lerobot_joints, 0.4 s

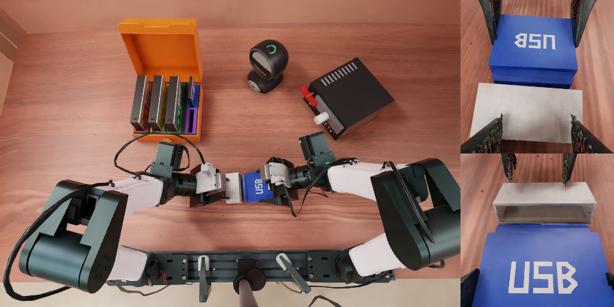R joints 17 100 30 -3 -53 -67, 210 -49 27, -6 82 -58, 100 4 -3, 82. L joints -15 96 25 1 54 61, 202 55 37, -1 -84 -54, -100 -3 7, 50. Camera 58 28 787, 31 1 -95, -1 -100 -2
{"right_j1.pos": 17.2, "right_j2.pos": 100.2, "right_j3.pos": 30.4, "right_j4.pos": -3.1, "right_j5.pos": -52.8, "right_j6.pos": -66.9, "right_grip.pos": 90, "left_j1.pos": -14.9, "left_j2.pos": 95.6, "left_j3.pos": 25.1, "left_j4.pos": 0.8, "left_j5.pos": 54.4, "left_j6.pos": 61.1, "left_grip.pos": 55}

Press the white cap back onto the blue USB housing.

{"right_j1.pos": 17.2, "right_j2.pos": 100.2, "right_j3.pos": 30.4, "right_j4.pos": -3.1, "right_j5.pos": -52.8, "right_j6.pos": -66.9, "right_grip.pos": 45, "left_j1.pos": -10.9, "left_j2.pos": 97.0, "left_j3.pos": 25.3, "left_j4.pos": -1.5, "left_j5.pos": 55.3, "left_j6.pos": 69.0, "left_grip.pos": 54}
